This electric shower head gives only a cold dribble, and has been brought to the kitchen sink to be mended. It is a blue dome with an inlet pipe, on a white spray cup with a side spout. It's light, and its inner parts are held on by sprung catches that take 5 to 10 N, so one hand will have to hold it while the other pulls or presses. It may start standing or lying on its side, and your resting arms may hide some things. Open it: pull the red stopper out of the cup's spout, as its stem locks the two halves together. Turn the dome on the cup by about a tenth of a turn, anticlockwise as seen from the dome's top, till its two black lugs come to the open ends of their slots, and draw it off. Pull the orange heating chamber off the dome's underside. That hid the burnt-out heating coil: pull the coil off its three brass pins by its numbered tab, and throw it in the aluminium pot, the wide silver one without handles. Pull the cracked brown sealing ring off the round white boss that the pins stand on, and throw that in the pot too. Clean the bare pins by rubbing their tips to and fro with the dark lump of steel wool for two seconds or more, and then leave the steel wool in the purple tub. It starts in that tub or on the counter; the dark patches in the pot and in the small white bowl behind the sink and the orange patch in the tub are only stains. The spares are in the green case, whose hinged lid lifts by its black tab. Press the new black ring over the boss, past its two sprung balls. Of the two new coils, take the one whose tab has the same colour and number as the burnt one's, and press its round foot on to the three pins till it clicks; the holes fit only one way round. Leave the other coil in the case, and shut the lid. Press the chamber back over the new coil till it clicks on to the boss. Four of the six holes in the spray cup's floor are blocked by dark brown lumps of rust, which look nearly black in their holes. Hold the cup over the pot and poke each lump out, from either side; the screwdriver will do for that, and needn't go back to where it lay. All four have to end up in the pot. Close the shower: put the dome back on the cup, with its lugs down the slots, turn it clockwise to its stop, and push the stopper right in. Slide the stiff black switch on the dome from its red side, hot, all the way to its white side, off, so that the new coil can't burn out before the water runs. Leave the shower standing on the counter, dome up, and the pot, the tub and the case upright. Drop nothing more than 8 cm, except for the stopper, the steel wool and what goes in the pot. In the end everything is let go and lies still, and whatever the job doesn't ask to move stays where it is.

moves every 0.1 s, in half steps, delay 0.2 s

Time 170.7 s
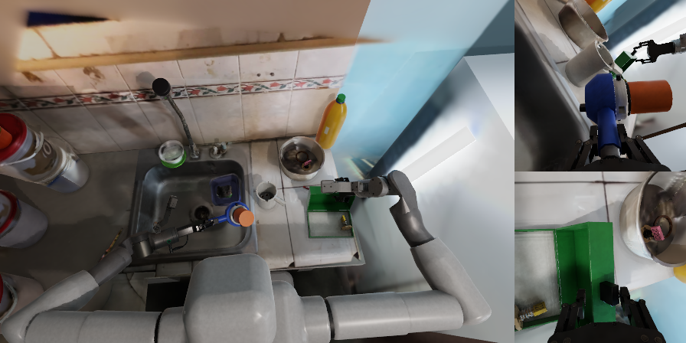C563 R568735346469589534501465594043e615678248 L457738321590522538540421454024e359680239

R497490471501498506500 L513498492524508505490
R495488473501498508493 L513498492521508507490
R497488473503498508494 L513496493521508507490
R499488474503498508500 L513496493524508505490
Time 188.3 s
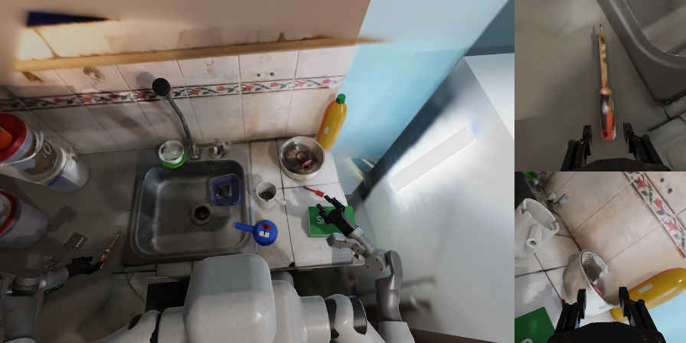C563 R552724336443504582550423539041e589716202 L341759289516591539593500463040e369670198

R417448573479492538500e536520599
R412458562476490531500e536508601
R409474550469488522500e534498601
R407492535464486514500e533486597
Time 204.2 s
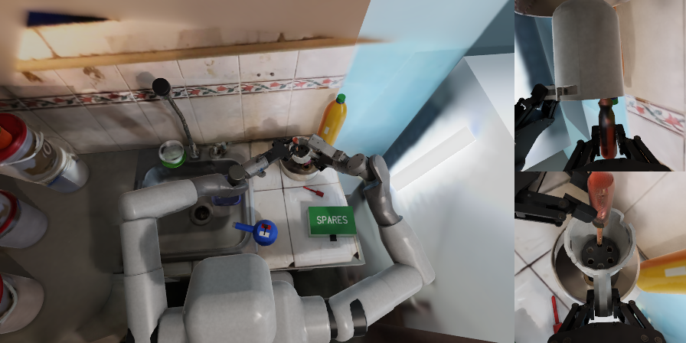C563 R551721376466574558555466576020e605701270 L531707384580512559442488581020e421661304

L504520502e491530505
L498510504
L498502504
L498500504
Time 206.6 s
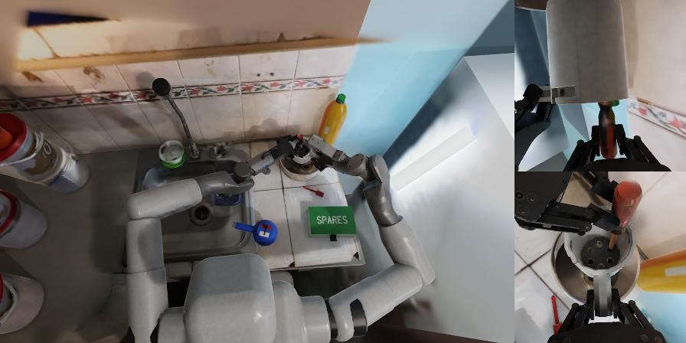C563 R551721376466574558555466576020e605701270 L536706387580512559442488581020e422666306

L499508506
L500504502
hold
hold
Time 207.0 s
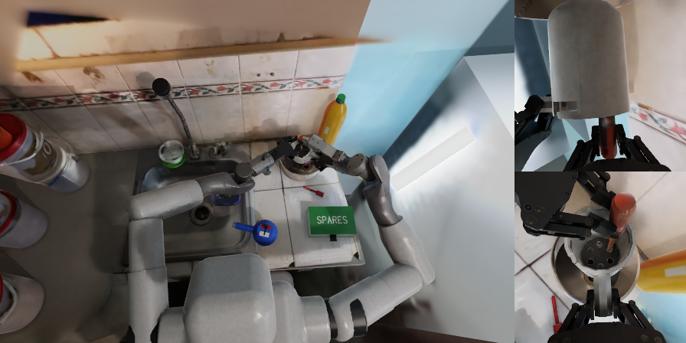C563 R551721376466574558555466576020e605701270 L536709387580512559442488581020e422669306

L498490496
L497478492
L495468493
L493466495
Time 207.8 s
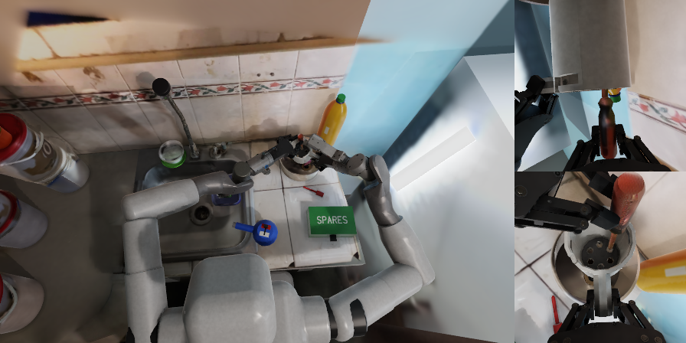C563 R551721376466574558555466576020e605701270 L535702385580512559443488581020e420665305

L520504486
L526506481
L524504483
L513506492
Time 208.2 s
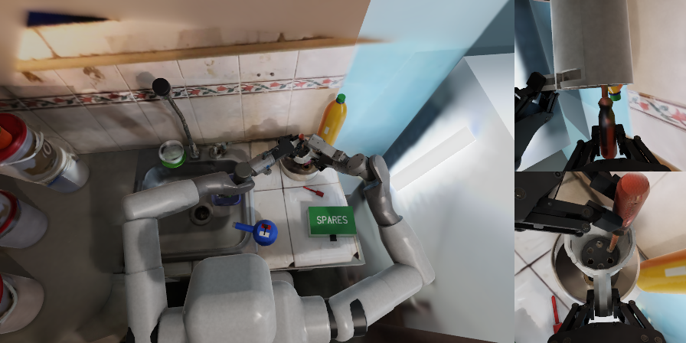C563 R551721376466574558555466576020e605701270 L537702384580512559442488581020e419666305

L508510499
L506516503
L503520504
L503522504e502526504
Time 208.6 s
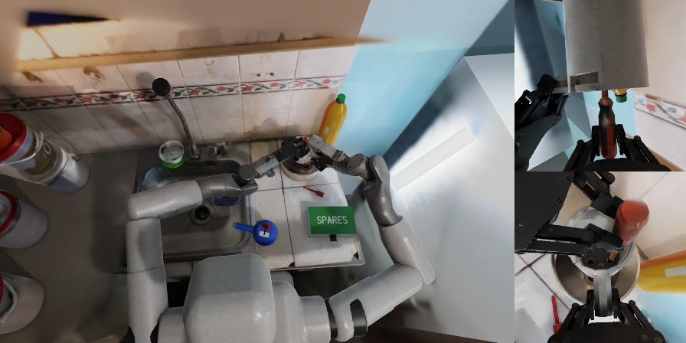C563 R551721376466574558555466576020e605701270 L539703383580512559442488581020e421667306

L505522505e502528504
L503518504
L502518504
L504510500
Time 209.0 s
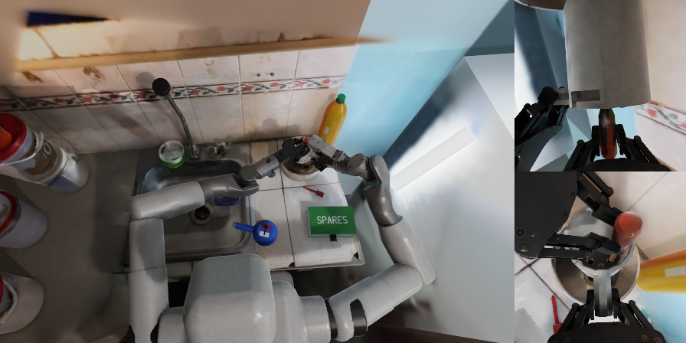C563 R551721376466574558555466576020e605701270 L540707384580512559442488581020e422671306

L502506500
hold
hold
L498492496
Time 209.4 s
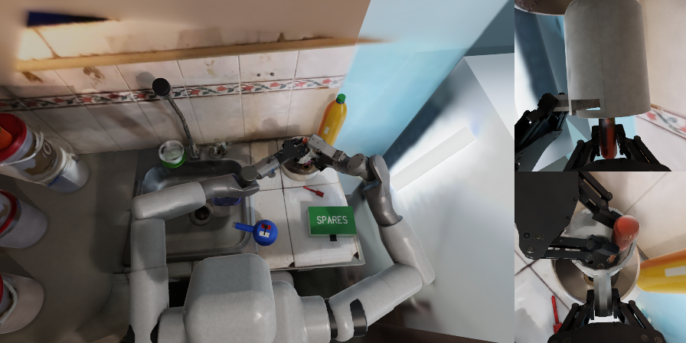C563 R551721376466574558555466576020e605701270 L540708384580512559442488581020e422672307

L497480492
L493470491
L493466495
L493470495
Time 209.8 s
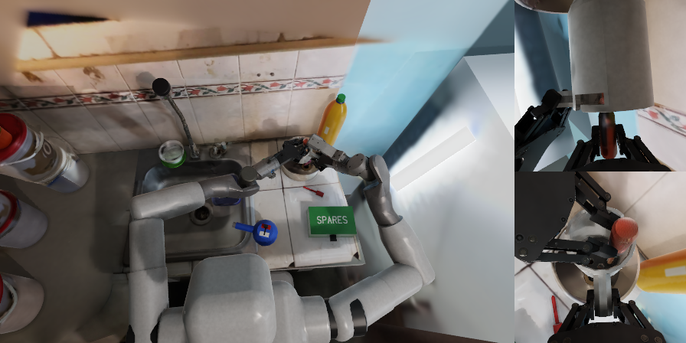C563 R551721376466574558555466576020e605701270 L540707383580513558443488581020e422671306

L494480497e486500498
L496488500e488506499
L491500493
L486510482
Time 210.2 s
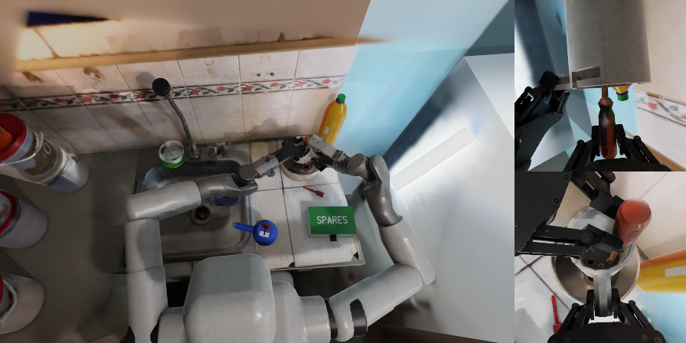C563 R551721376466574558555466576020e605701270 L539702382580512559443488581020e419668306

L482514480
L483516478
L480514479
L480514479
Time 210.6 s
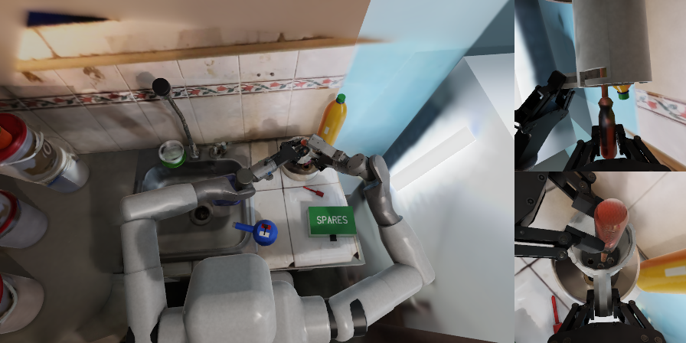C563 R551721376466574558555466576020e605701270 L537703379580512559443488581020e416669305

L487508488
L494508497
L500508504
L499516506
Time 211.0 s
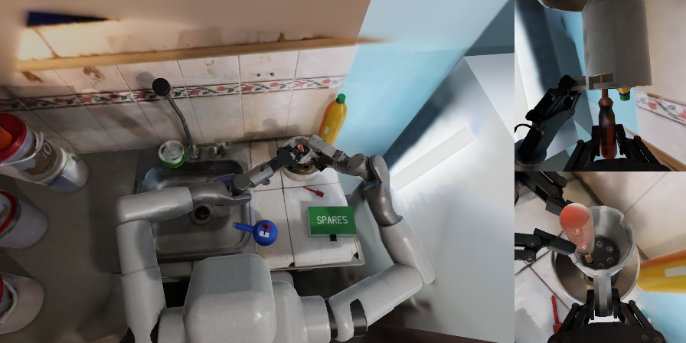C563 R551721376466574558555466576020e605701270 L535706375580512559443488581020e413669305

L503520504
L503522504
L503522504
L503520504
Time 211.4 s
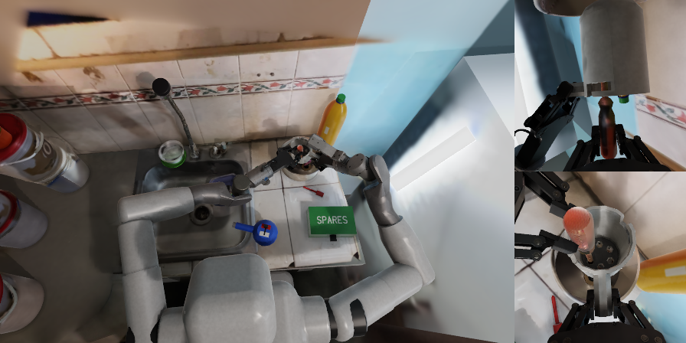C563 R551721376466574558555466576020e605701270 L535708376580512559442488581020e414671305

L503520504
L502512502
L500506500
hold
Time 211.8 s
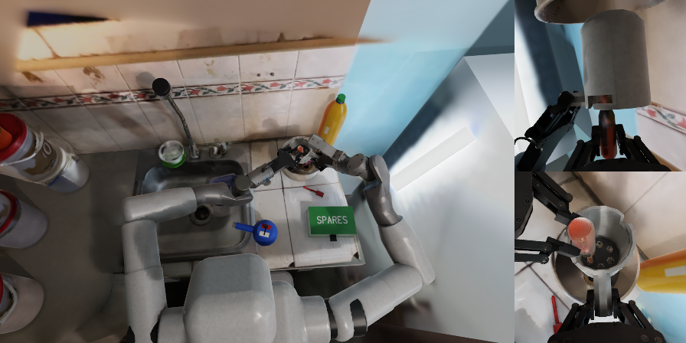C563 R551721376466574558555466576020e605701270 L535711377580512559442488581020e415673305

hold
L498492496
L497480494
L493470493
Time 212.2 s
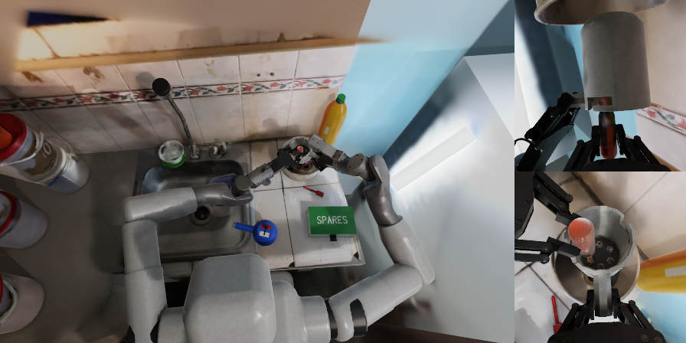C563 R551721376466574558555466576020e605701270 L535712377580512559442488581020e415672305

L493464495
L493468495
L494478497
L496488500
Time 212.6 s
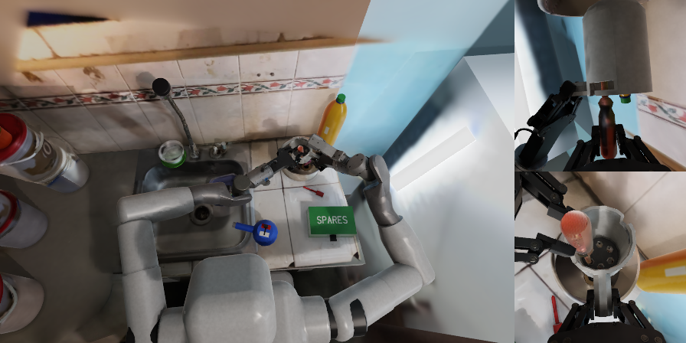C563 R551721376466574558555466576020e605701270 L535707375580513558443488581020e414670305

L492484503
L487474507
L487468508
L487468508
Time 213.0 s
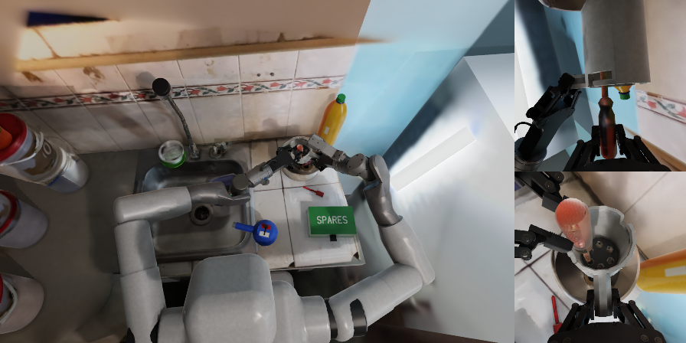C563 R551721376466574558555466576020e605701270 L534704375580513559443488581020e412668304

L487468508
L485466508
L489474505
L492474501
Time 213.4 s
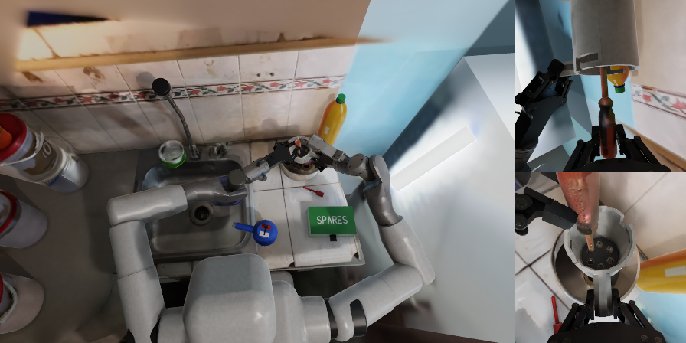C563 R551721376466574558555466576020e605701270 L531699377580513559443488581020e410665303

L492472497
L490466497
L490464497
L491466495
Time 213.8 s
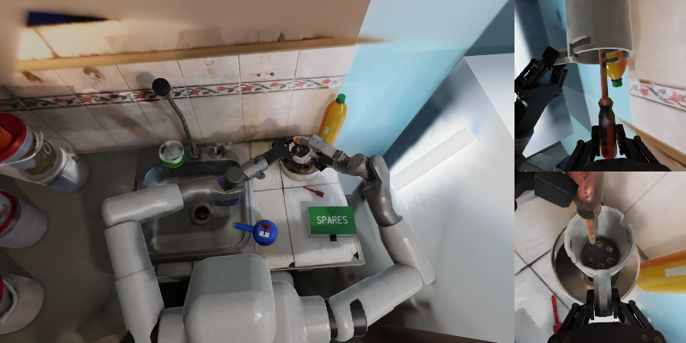C563 R551721376466574558555466576020e605701270 L530694377580513559442488581020e408663302

L491466495
L492474497
L494472497
L493470495
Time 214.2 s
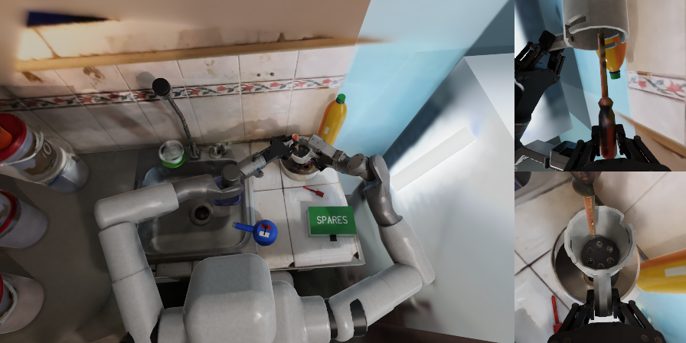C563 R551721376466574558555466576020e605701270 L528689376580513559442488581020e406660300

L491464495
L491466495
L493466495
L493466493
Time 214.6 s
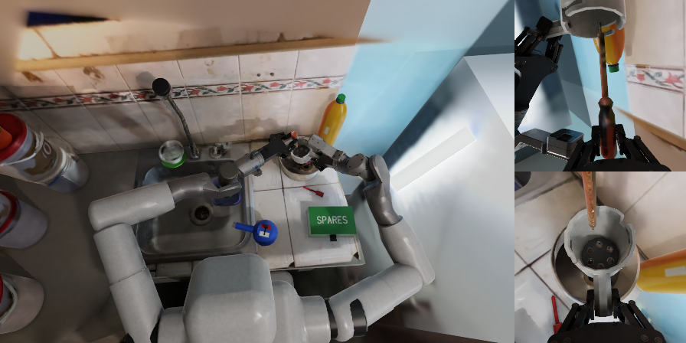C563 R551721376466574558555466576020e605701270 L527684375580513559442488581020e404658299

L493472495
L496484498
L498494500
L498496500
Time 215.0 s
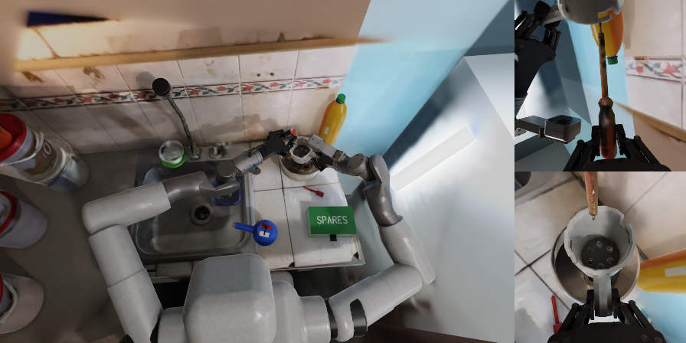C563 R551721376466574558555466576020e605701270 L526679374580512559442488581020e402656297

L498496500
L498496500
hold
hold
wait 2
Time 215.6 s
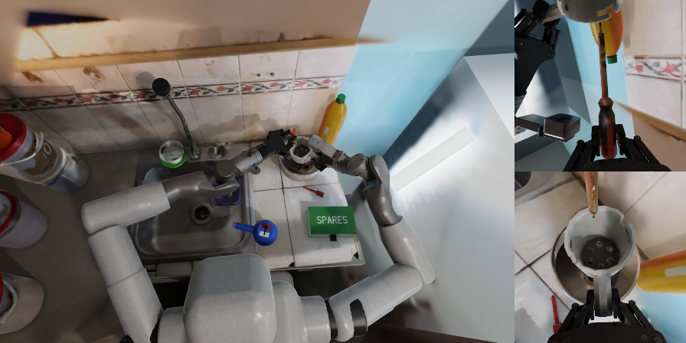C563 R551721376466574558555466576020e605701270 L525679374580512559442488581020e402656297

L490500503498496498490e494500497
L456504511489486491490e473502489
L409512519478472483490e449508476
L366528522466458478490e426512461
L338550511457450473490e414518447
L320576490451444474490e409522435
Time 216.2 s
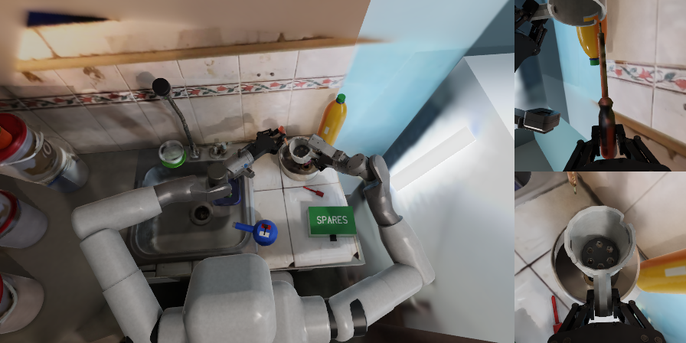C563 R551721376466574558555466576020e605701270 L513680377571513569430503572020e395657293

L315600464446442477490e410526425
L331612433444446479490e419530418
L355614412446452483490e431530419
L385604402449460488490e445528425
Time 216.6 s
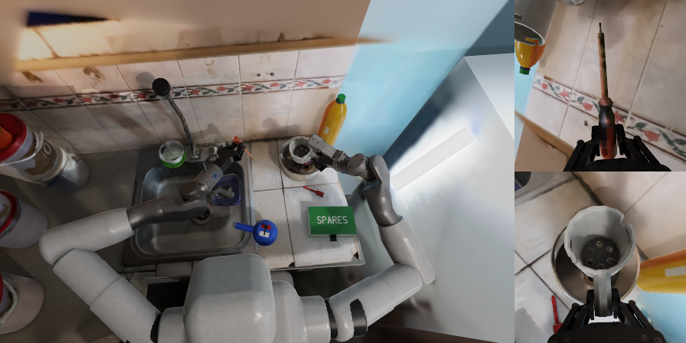C563 R551721376466574558555466576020e605701270 L476696373543531585413538530020e378661280

L418582412461472491490e461522441
L455550442476484495490e476514463
L483522476490492499490e492506485
L497506494
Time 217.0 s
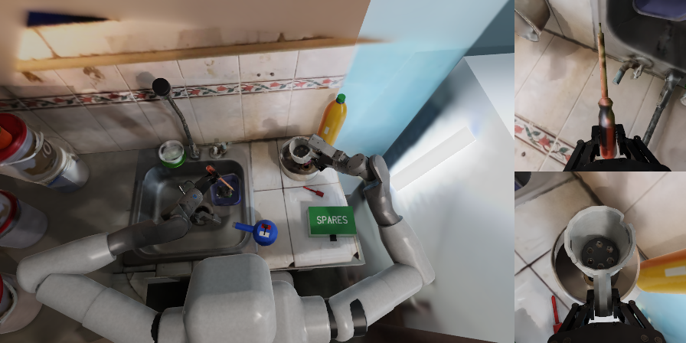C563 R551721376466574558555466576020e605701270 L454715356525555580413549493020e367666267

hold
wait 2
L492504503498498498490e497502496
L471506511495488491490e493506487
L437512519490474485490e487510476
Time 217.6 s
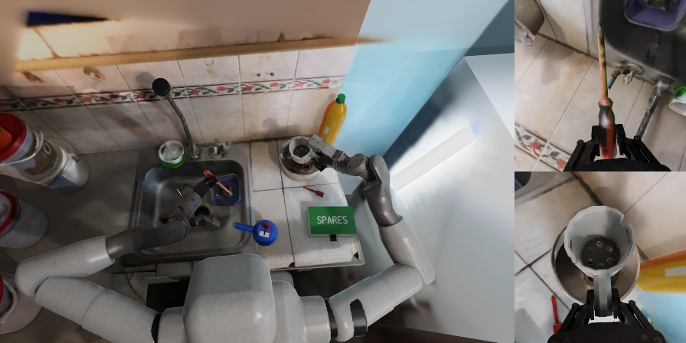C563 R551721376466574558555466576020e605701270 L453716354523557579414549490020e366667265

L407518523485462478490e482514464
L380522524483452472490e480518451
L354528521480442465490e477522441
L336538510479434459490e478524433
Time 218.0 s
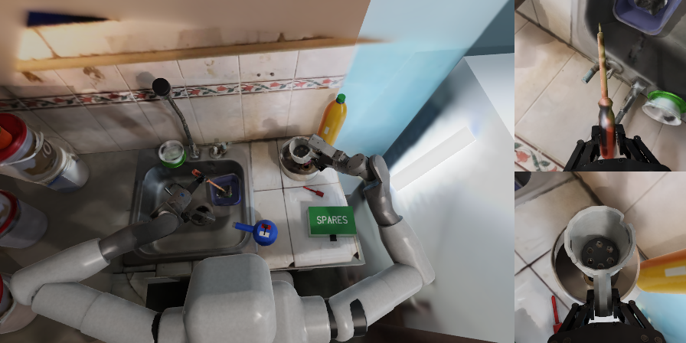C563 R551721376466574558555466576020e605701270 L439719357515561577425558469020e364669260

L321544497479428453490e481528423
L314552476478422449490e484530417
L312558455478418447490e488532414
L320564436480418447490e494534413
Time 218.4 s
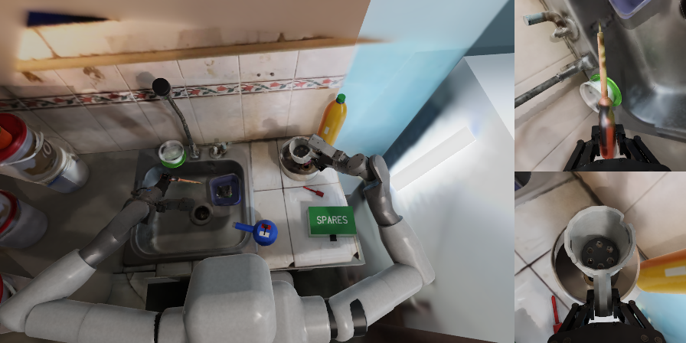C563 R551721376466574558555466576020e605701270 L406727357501571570471567432020e360674246

L333568417480418445490e500532413
L348570403480418445490e506532414
L370568396482420446490e512534419
L394564393486426448490e518532422
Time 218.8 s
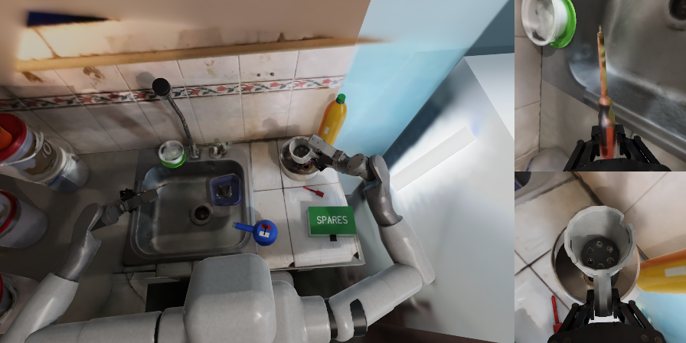C563 R551721376466574558555466576020e605701270 L372741343495583556540553425020e359681229

L414560393488432452490e521528428
L434554399489440456490e522526436
L450546411493448461490e521522446
L466536427494458467490e519518456
